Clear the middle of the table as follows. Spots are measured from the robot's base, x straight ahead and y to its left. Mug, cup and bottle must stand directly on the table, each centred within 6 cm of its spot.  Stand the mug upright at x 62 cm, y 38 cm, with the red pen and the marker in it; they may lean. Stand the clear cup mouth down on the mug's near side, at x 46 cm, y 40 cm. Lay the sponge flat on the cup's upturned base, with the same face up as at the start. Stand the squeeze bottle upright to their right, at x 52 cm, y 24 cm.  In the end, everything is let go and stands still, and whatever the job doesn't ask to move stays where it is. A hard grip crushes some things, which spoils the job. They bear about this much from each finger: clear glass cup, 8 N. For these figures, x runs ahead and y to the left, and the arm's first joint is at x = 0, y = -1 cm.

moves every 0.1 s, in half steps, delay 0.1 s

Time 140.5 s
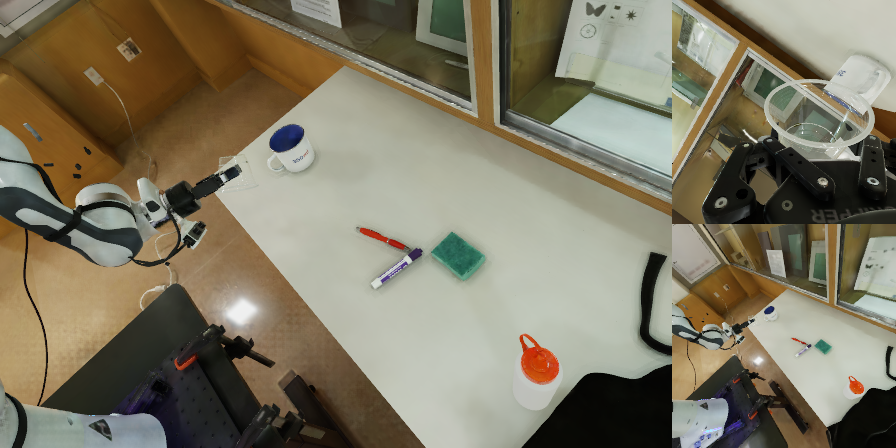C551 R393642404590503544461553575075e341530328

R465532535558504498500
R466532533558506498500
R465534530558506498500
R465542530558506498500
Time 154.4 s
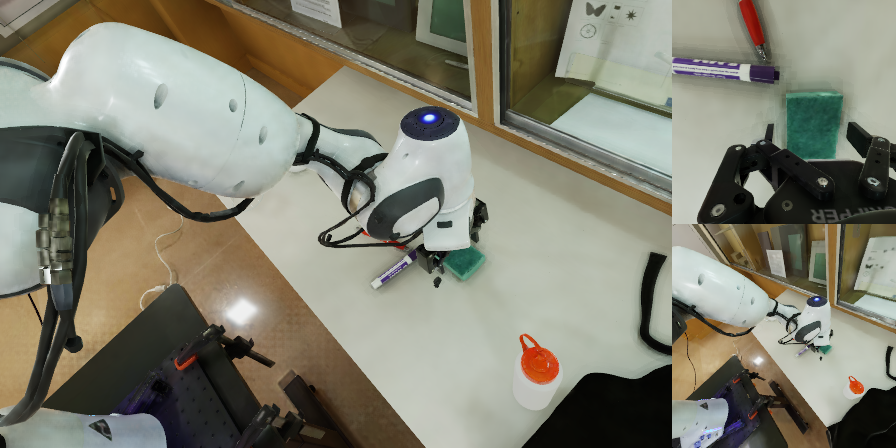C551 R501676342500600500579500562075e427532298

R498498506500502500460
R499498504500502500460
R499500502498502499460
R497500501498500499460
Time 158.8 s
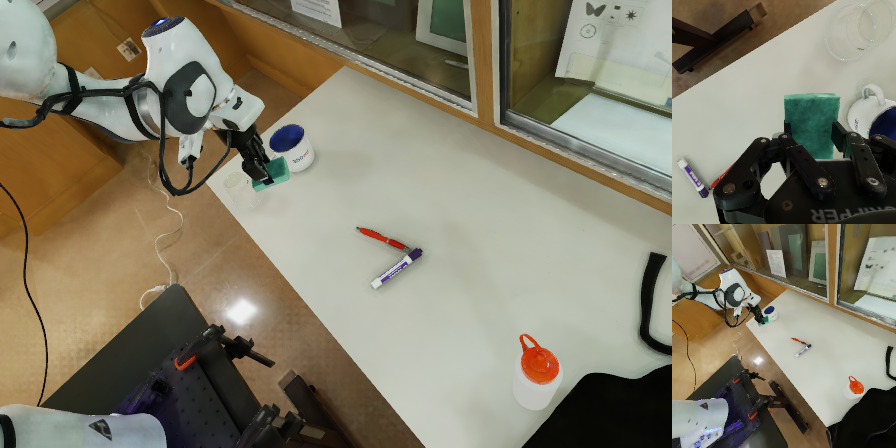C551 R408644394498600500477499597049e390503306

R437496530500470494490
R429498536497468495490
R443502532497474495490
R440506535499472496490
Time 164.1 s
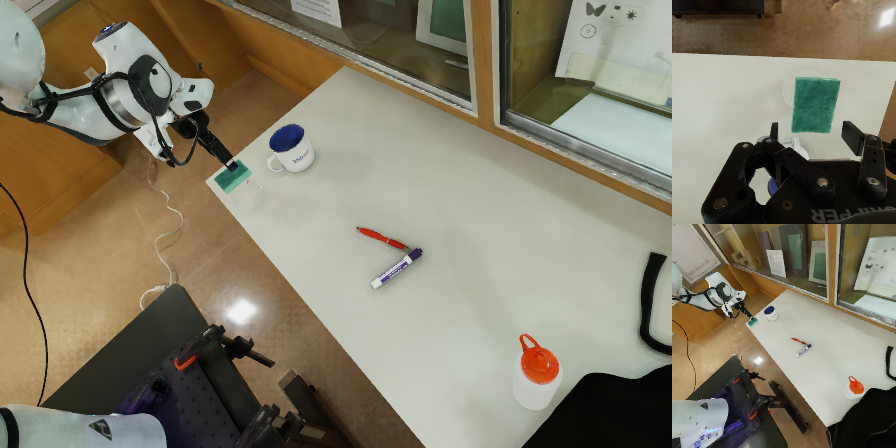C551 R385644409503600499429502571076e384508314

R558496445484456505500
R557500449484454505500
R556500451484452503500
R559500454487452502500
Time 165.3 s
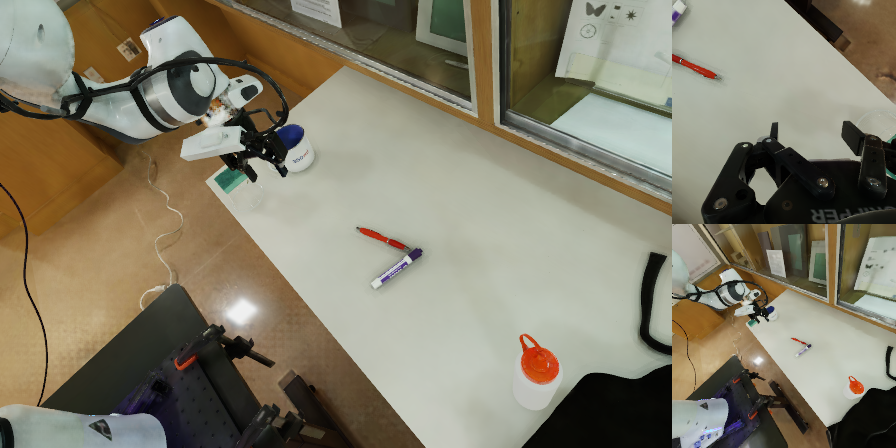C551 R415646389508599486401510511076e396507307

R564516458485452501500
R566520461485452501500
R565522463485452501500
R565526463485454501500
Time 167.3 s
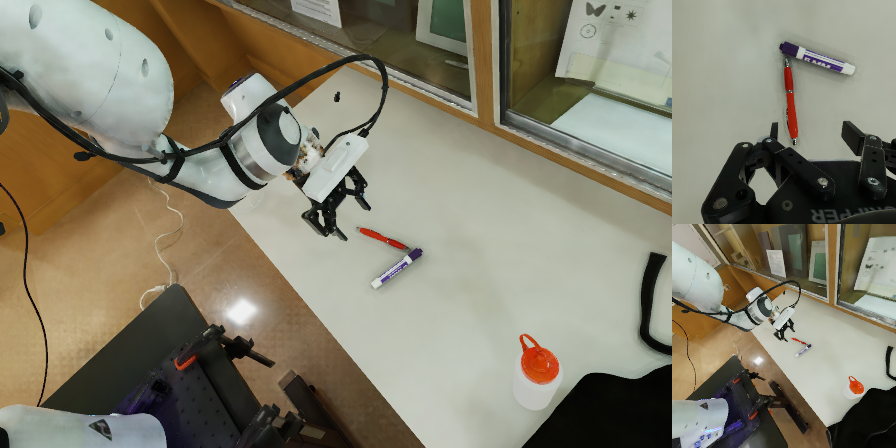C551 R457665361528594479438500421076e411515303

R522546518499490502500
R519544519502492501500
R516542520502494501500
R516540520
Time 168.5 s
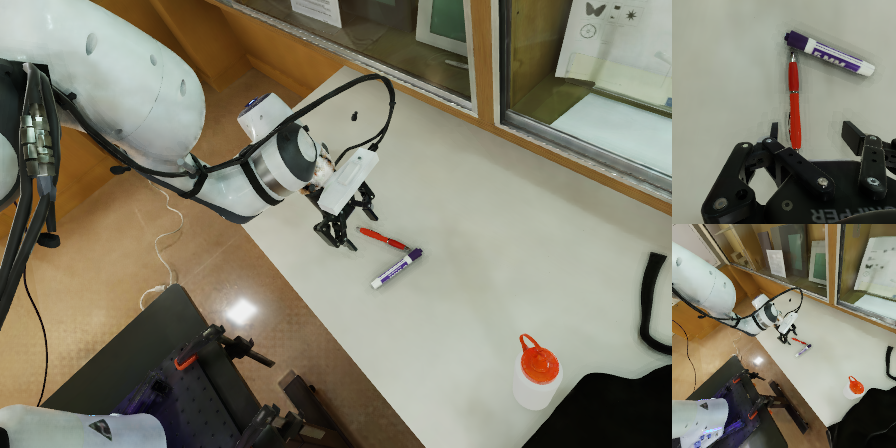C551 R458673361527594480441500419076e414521306

R510518516
R507514511
R504508506
R503502503
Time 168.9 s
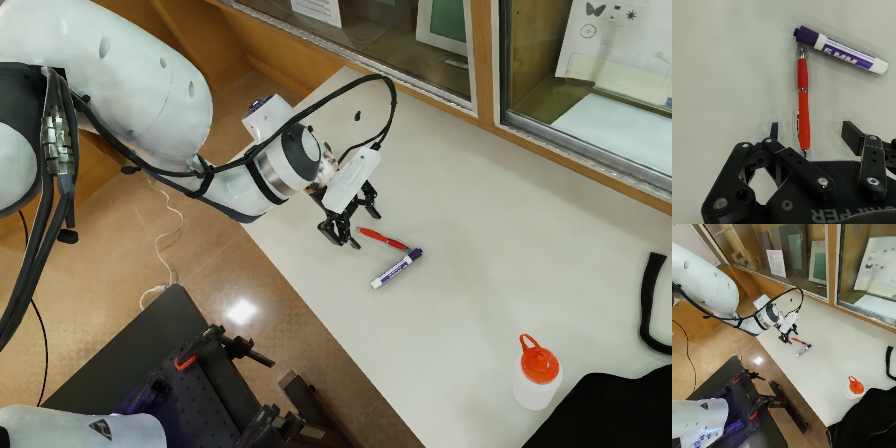C551 R459676363528594480442500419076e415523307

hold
R501496498
R499496497
R497496497
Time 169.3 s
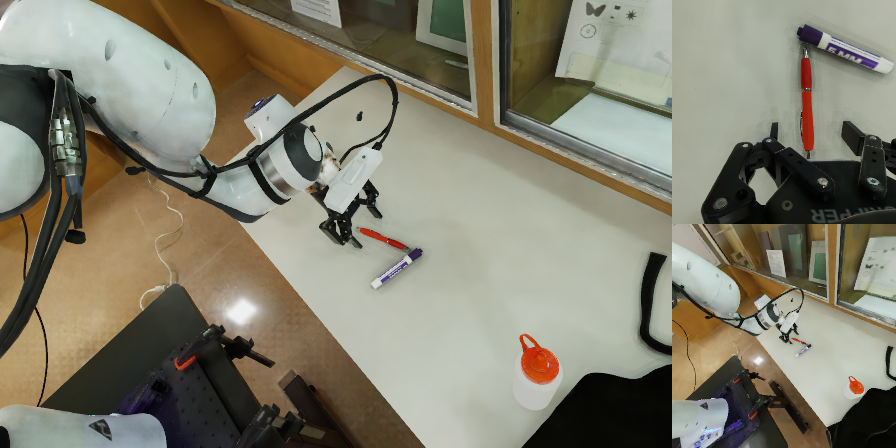C551 R460676364528594480442500419076e415524308

R497496497
R497496497
R497496497
R497496497
R497496497
R499496497499498502460
R500496500499498502460
R501496503499498502460
R501496504500498500460
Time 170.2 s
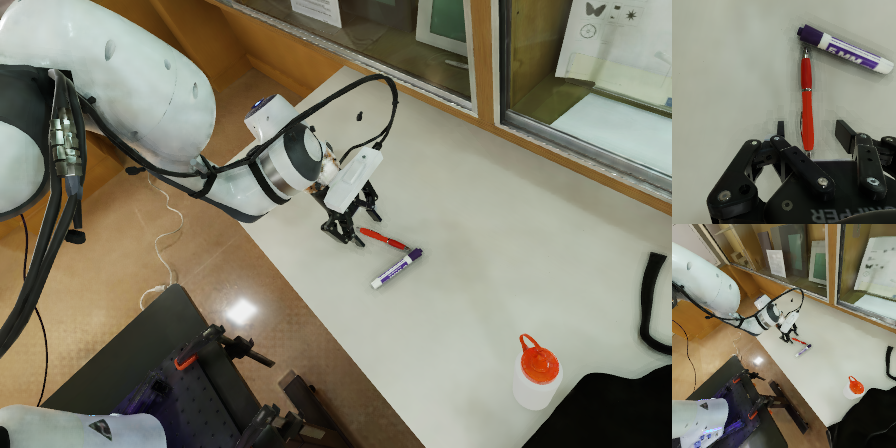C551 R460676364528594480442500418054e415524308

R501496504500498500460
R501496504500498500460
R501496503500498500466
R501496503500498500476
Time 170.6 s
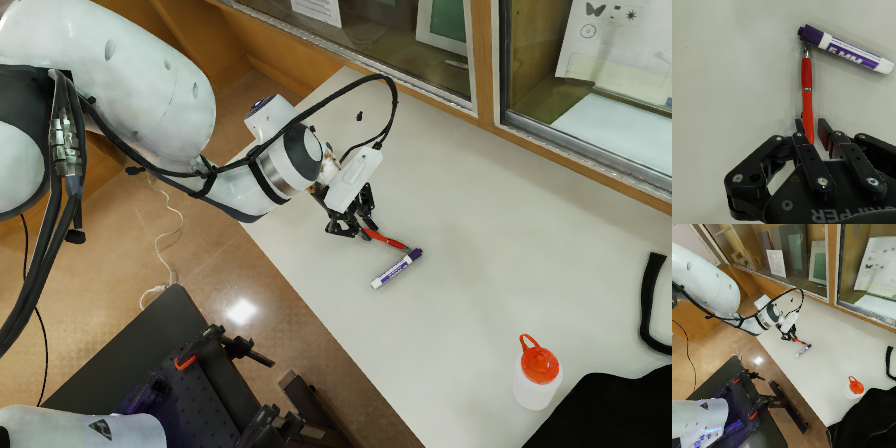C551 R460676364528594481443500418014e415524308

R501496503500498500486
R501496503500498500488
R501496503500500500488
R501496503500500500488
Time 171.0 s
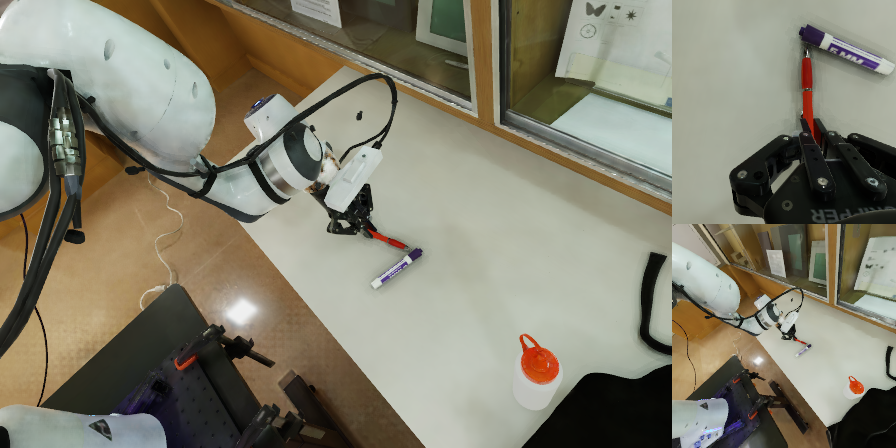C551 R460675364528594481443500418012e415524308

R499470502
R499444502
R496412501503504505490
R489392494504508508490
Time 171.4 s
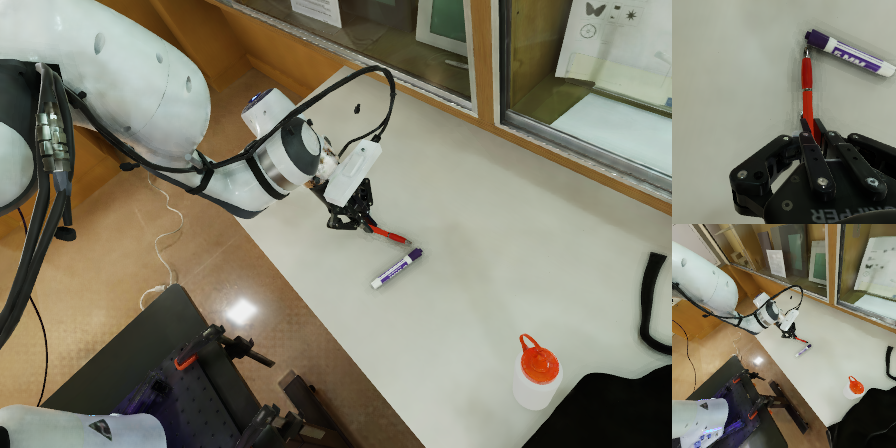C551 R461670367530594483444503417011e414520306

R482374492510514514490
R476366490515518518490
R472362491520520521490
R469360492522522524490
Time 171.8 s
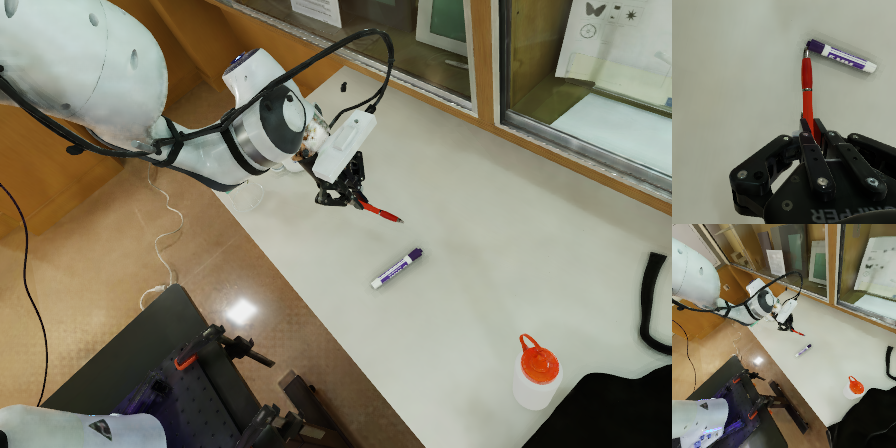C551 R460651370523597491439507421011e410509297

R464364501525522525490
R460370508527524526490
R451388520527524526490
R446404530528522524490
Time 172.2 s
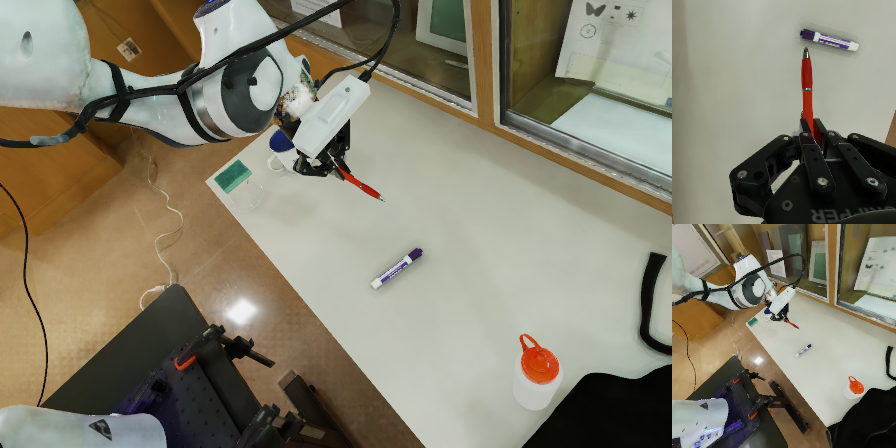C551 R457631374511599504429510430011e405499287

R443430538526520523490
R444452543525518521490
R447470546523516518490
R450482549522516518490
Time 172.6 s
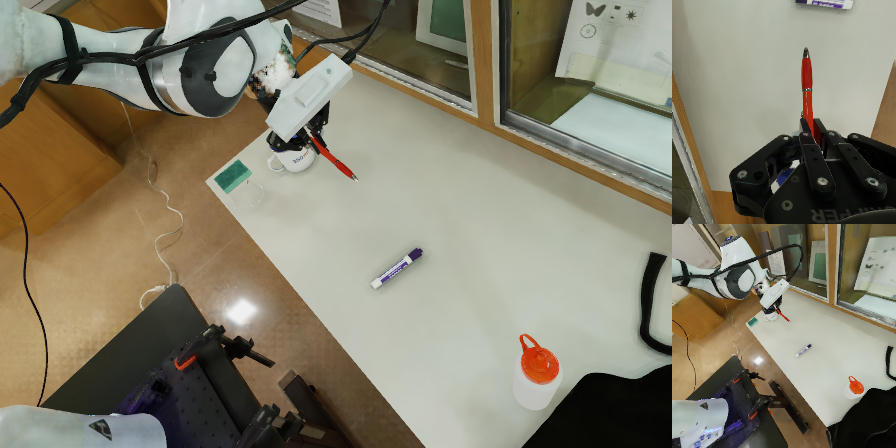C551 R449621382502599516422512438011e401495283

R448492556522516518490
R445496566522518518490
R441500575523518520490
R455504561517516518490
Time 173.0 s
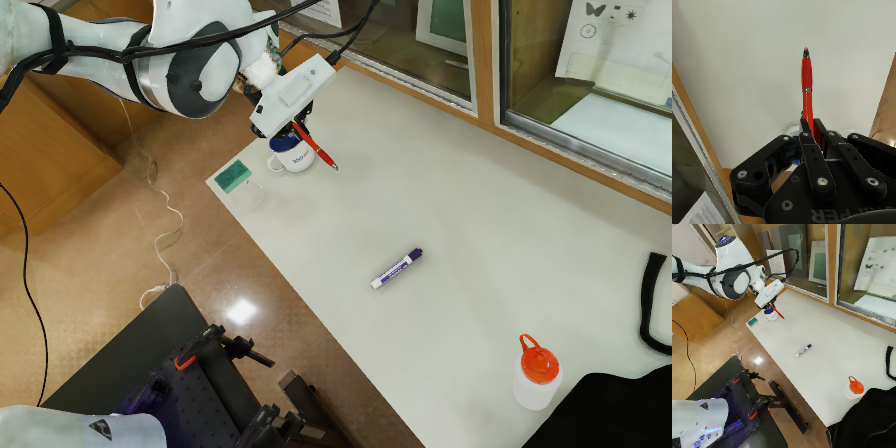C551 R441618391498596526418513444011e401495284

R455508565519516519490
R453508571521518520490
R447508584522520522490
R457508568517518518490
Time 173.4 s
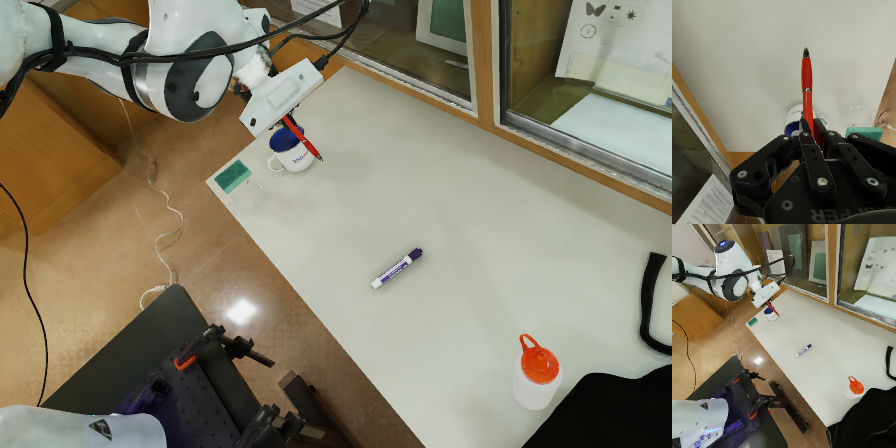C551 R434618400494593535415513449011e402497285

R455508572517518518490
R453506579520520521490
R447506590522520522490
R458506575518516521490
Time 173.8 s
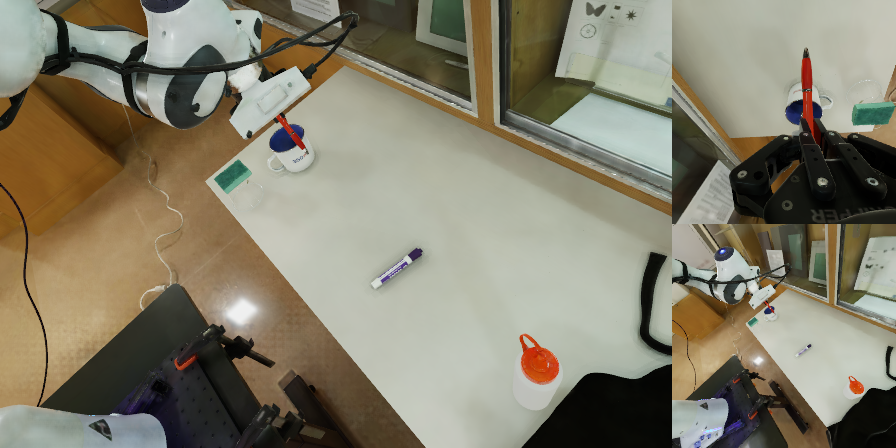C551 R426619409491589544411513456011e405500288

R457510579518518521490
R458512583520520521490
R450512593523520525490
R460512577518516521490
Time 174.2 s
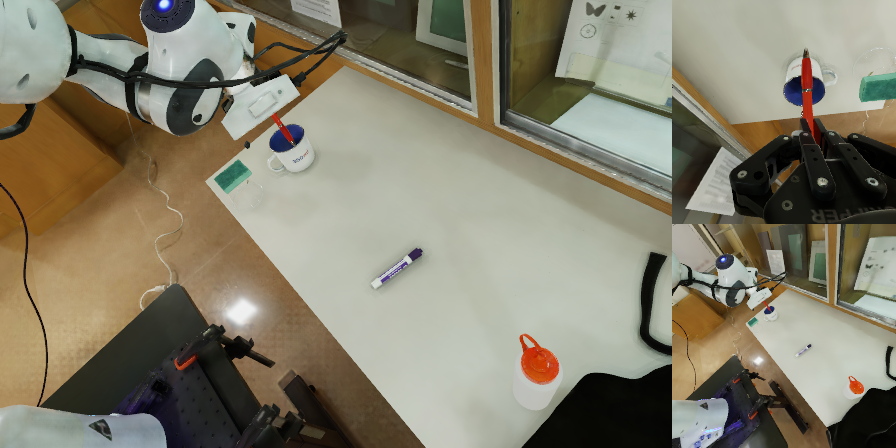C551 R419619419488584553408511463011e408504292

R462522578518516523490
R467526575518518521490
R467530573518518521490
R469530568516518520490
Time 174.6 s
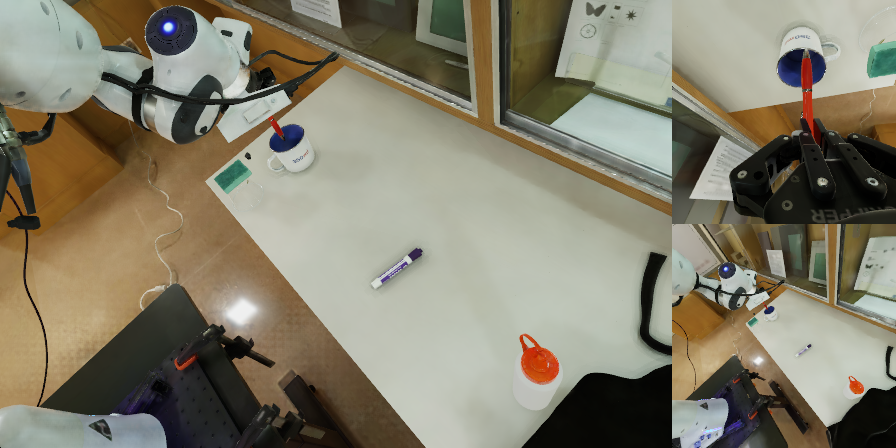C551 R413622427486578561406508468011e412510296

R476526560515516520490
R483524551511514516490
R490522543510512516490
R494520538508512513490
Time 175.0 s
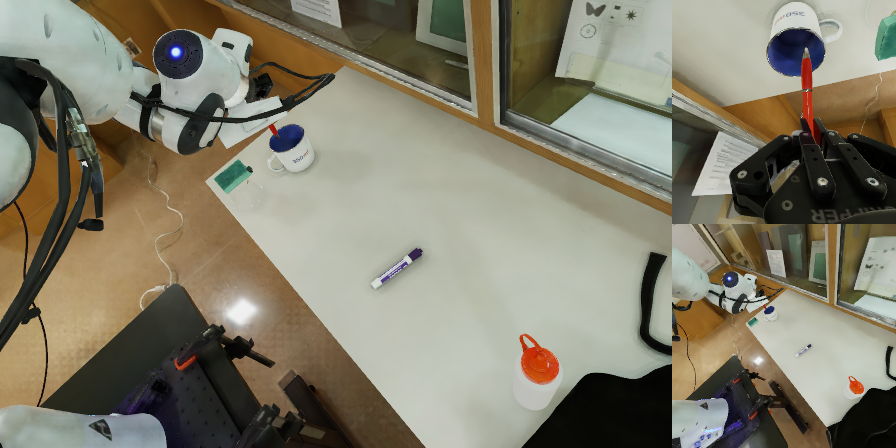C551 R409625432485574566404505472011e415516300

R495518534506510513490
R496518532506510513490
R494518532507510511490
R494518532507510511490
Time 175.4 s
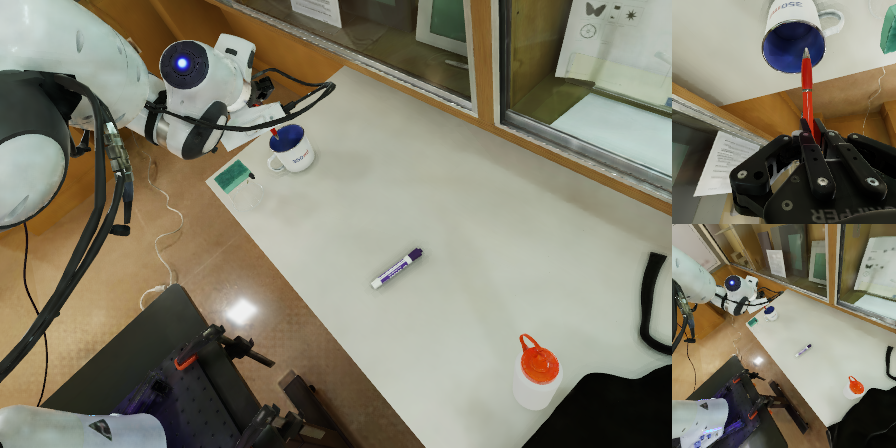C551 R408627435485572568403504474011e416520302

R495516528505508510490
R499512523503506509490
R504508520502506507490
R504506518502506507490
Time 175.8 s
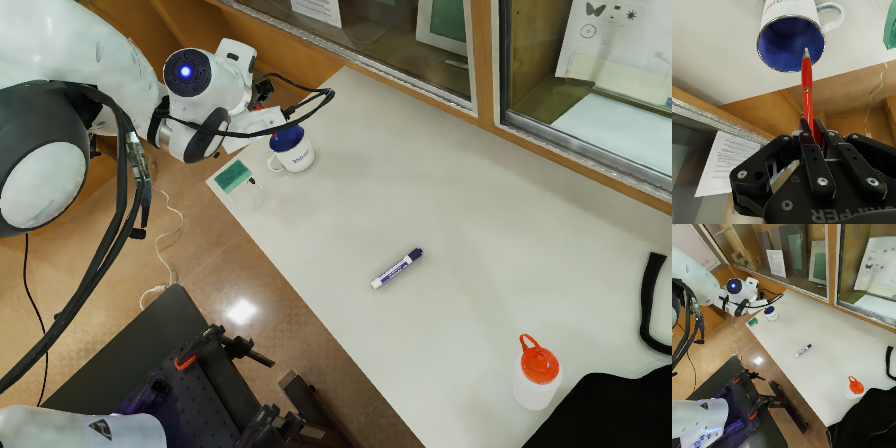C551 R407628436484570569403503476011e417522303

R505504516502506507490
R503506516500506506490
R502506513500504506490
R501506511
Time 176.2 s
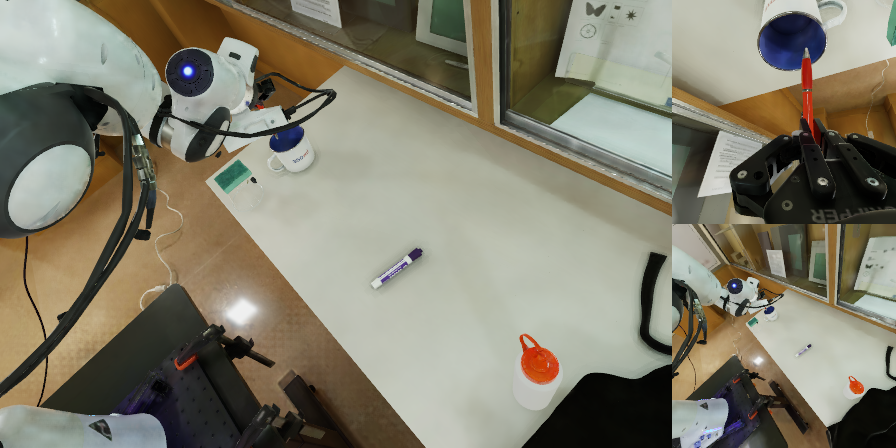C551 R407628438484570570403501477011e418523304

R500504506
hold
hold
hold
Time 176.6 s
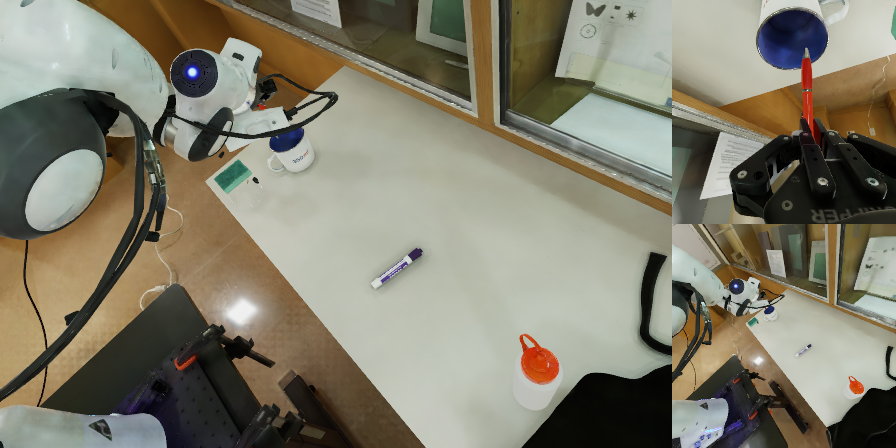C551 R408629439484569570402500478011e418525305

hold
R499500496
R499500496
R499500496
R499500496
R499500496
R499500496
R502522494
R506544494
R509570492
R508584494
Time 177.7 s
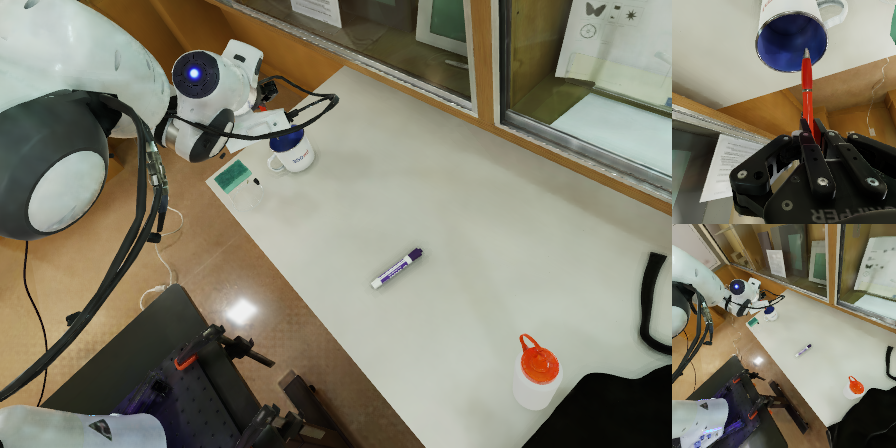C551 R408632437483570569402498478011e419526305

R508584503
R510572509506500496490
R510558516508500494490
R508546515508500494490
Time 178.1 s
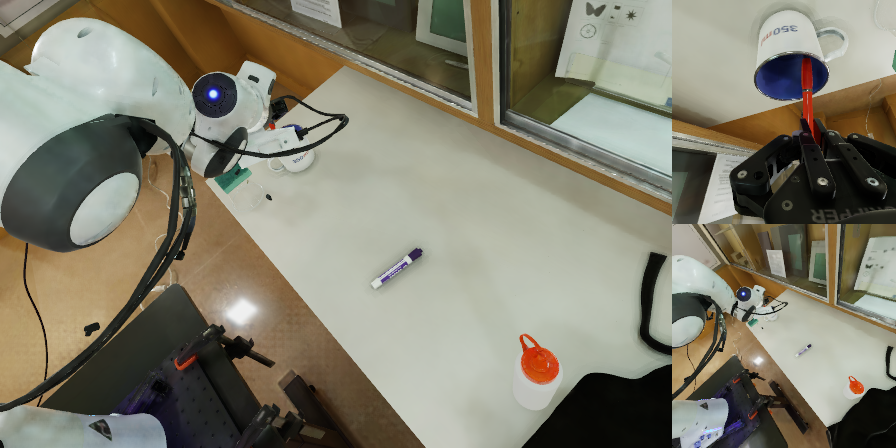C551 R408643435482572568403497478011e421532307

R508536515508500494490
R508530515508500494490
R508526513508500494490
R506526513506500494490
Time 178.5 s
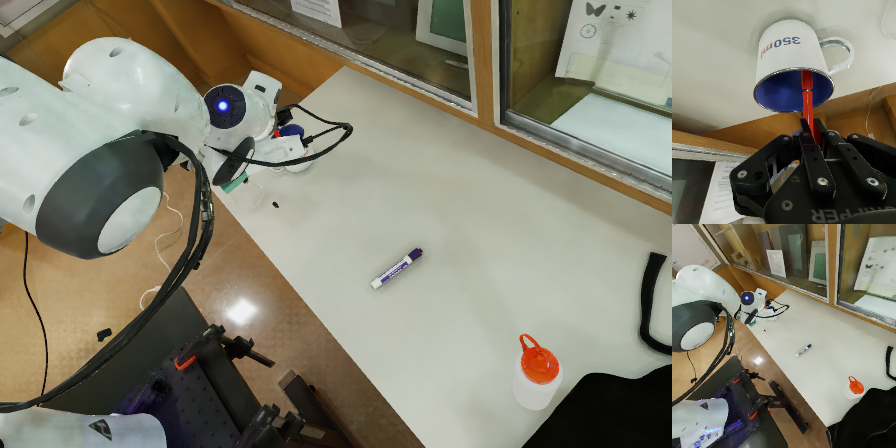C551 R408648436482571568403496478011e423537308

R506526513506500494490
R506526513507500492490
R506520513507500492490
R507514511506500494490
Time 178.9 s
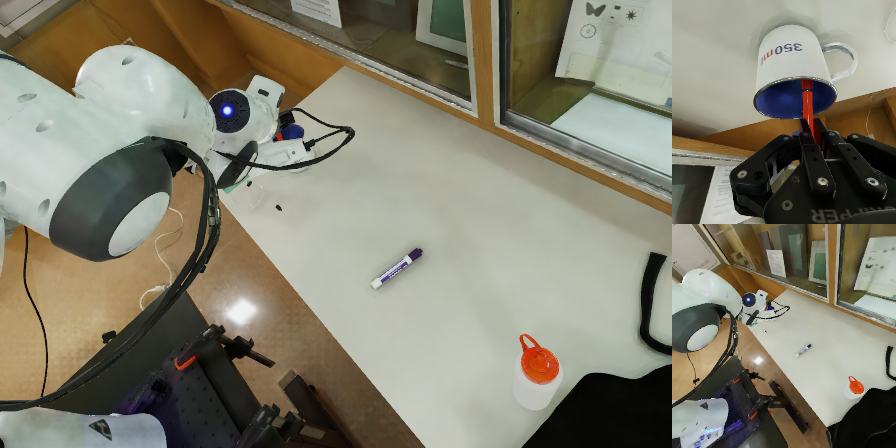C551 R408650436482571568403497478011e423539309

R507510511506500494490
R508506509508500494490
R506506508506500494490
R506506508506500494490
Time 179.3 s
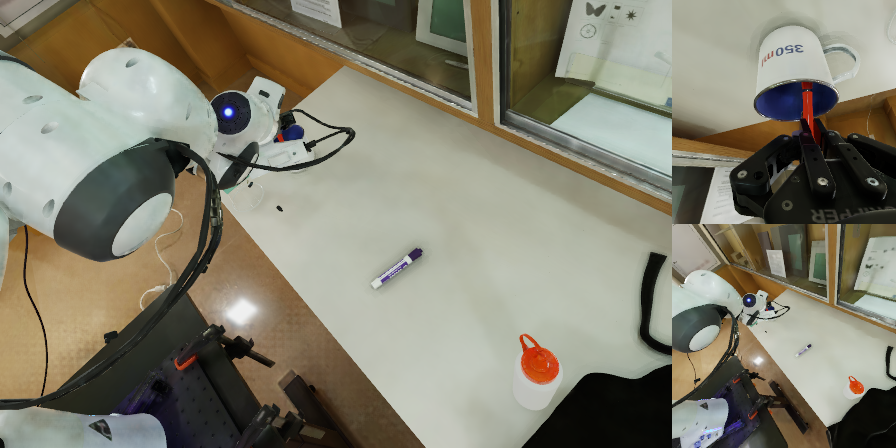C551 R408651437482571568403497478011e423540309

R504508506506500496490
R503506505
R503504505
hold
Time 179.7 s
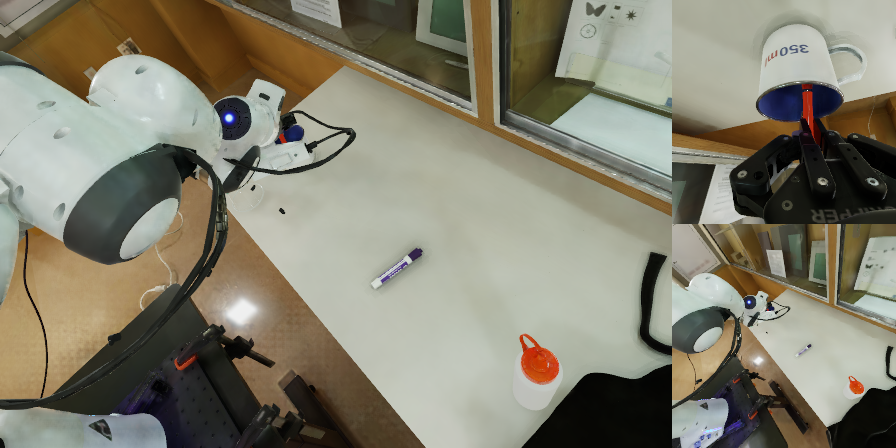C551 R409652437484570570403500478011e423542309

hold
R500496500
R498496499
R499498497
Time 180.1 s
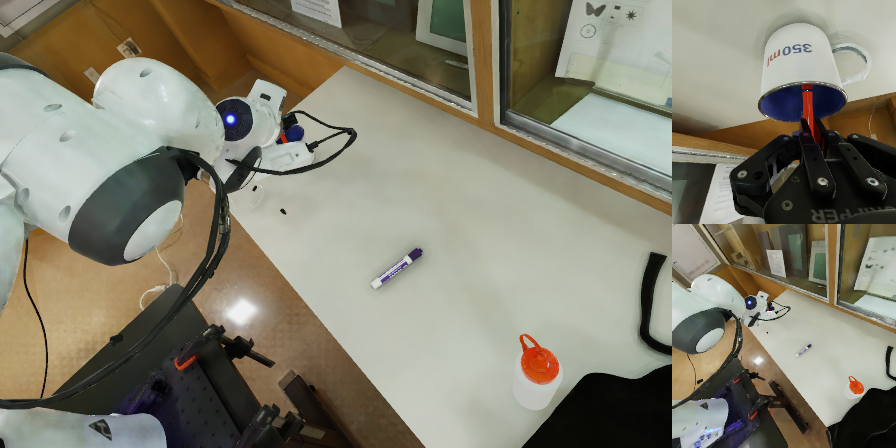C551 R409652438484569570403500478011e423542310

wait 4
R499496497500500500540
R499496497500500500540
R503474478500500500540
R507452460498500499534
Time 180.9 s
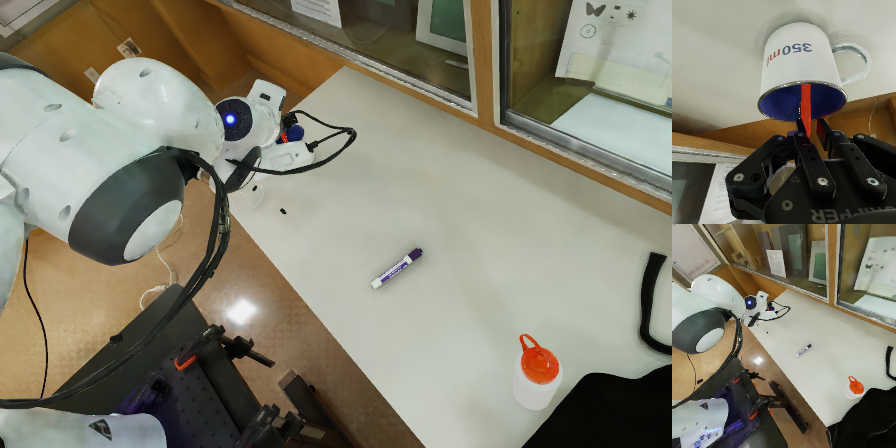C551 R409652438484569570403501478031e423541309

R514438439497496497524
R517432423495494496515
R521442410492488493505
R521454404489482490500
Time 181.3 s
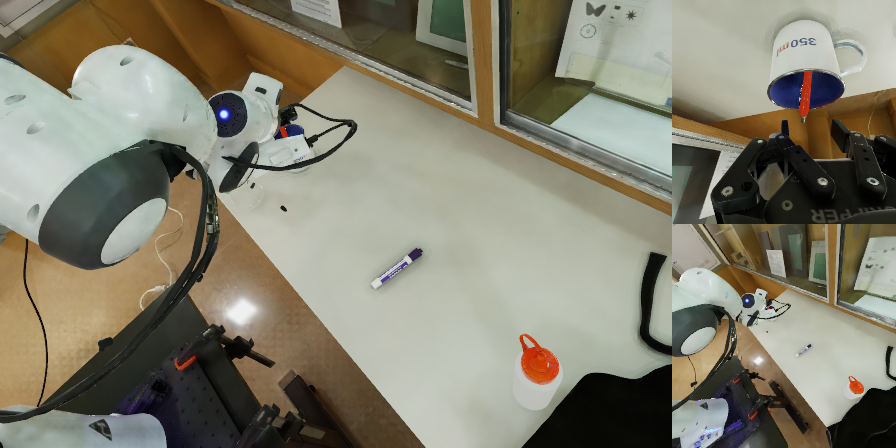C551 R413643432486569571403505476055e425535303

R523472400484474486500
R524484401483468482500
R526492401482464479500
R528496404482462477500
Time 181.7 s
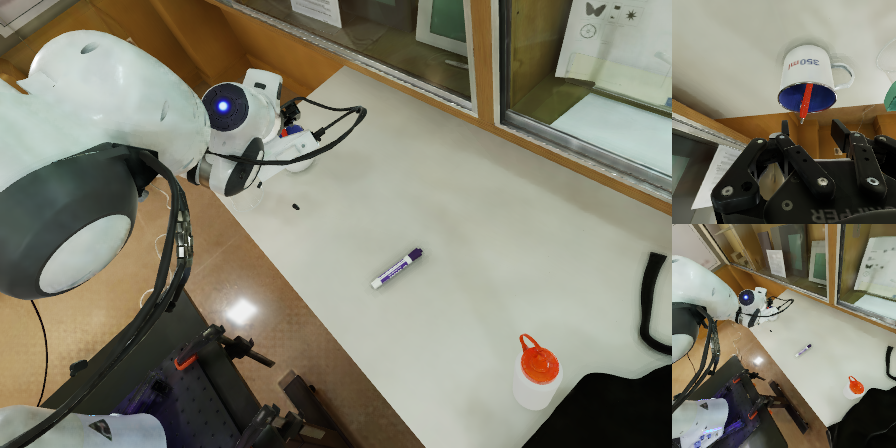C551 R419640421483574566408512463055e427527294

R529498406481460475500
R528498408482460473500e493448445
R529500411483460473500
R528500410483460473500
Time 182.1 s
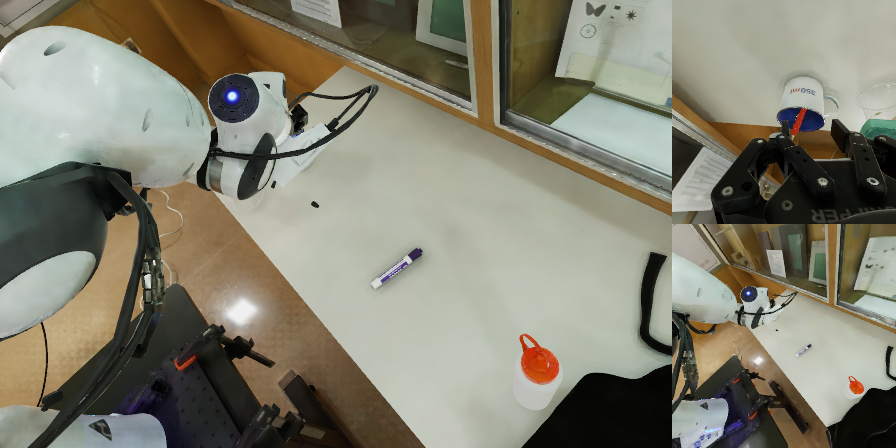C551 R425641410483580557419521446055e429523286

R528502410483460473500
R530502409483462473500
R530504409482462473500
R532506409482462473500
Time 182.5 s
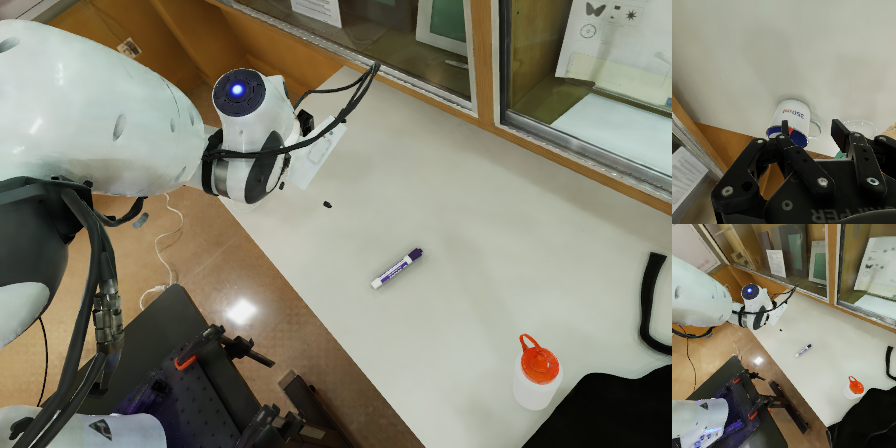C551 R431643399484585550434528431055e428519281

R532508409482460473500
R534510410482462473500
R536512409482462473500
R536514409482462473500
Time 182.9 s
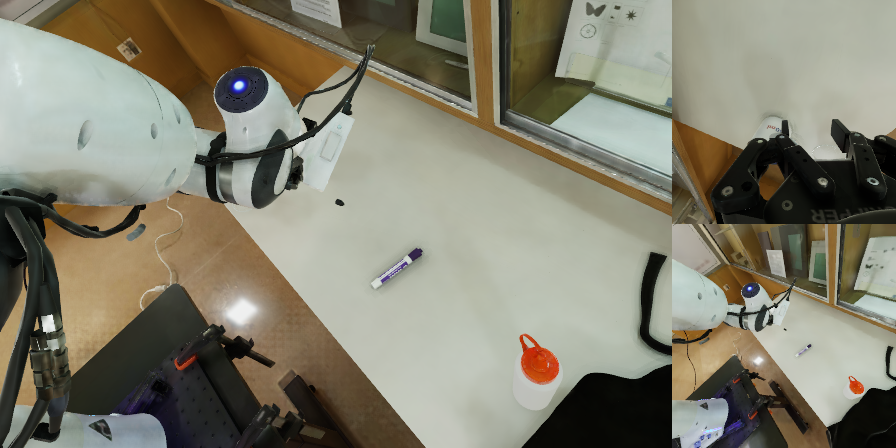C551 R437645389488590541452531418055e427515277

R536514409482462473500
R536516409482462471500
R536516411482462471500
R536516411482462471500
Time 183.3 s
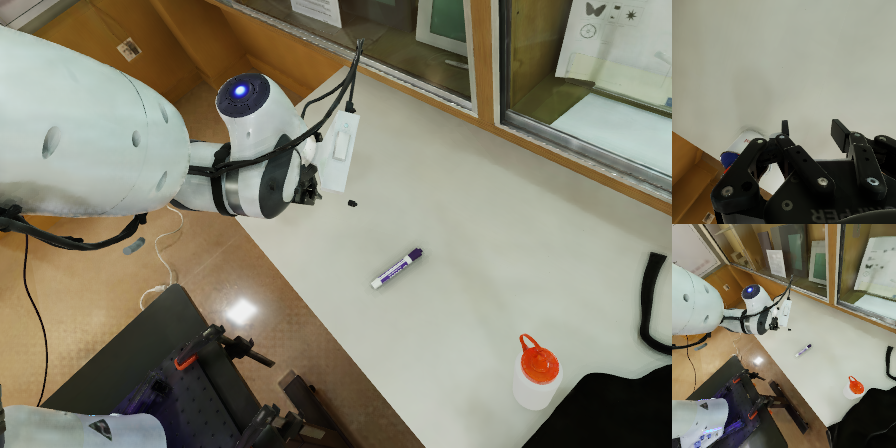C551 R443648378494594534473532409055e426513274

R535516413482462473500
R537518413482462473500
R536518415482462473500
R535520419482464471500e470472515
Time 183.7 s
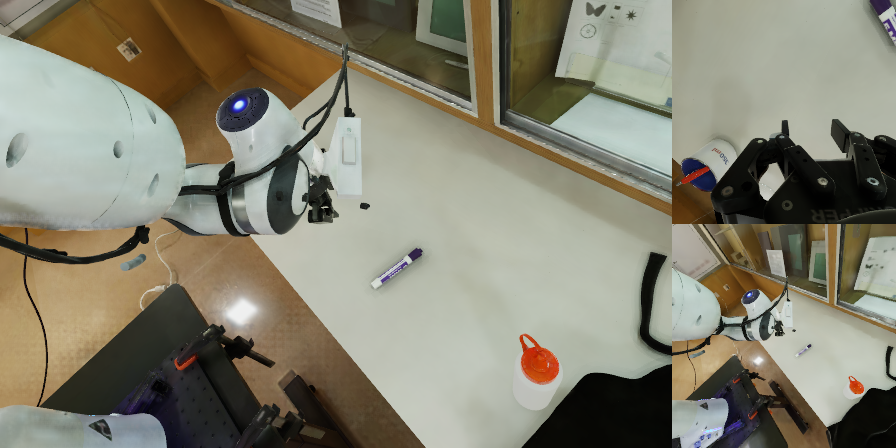C551 R450652367502596528495528404055e424511274

R532520422484464472500e470474522
R530520428486462472500
R529518432488462473500
R529518432488462473500
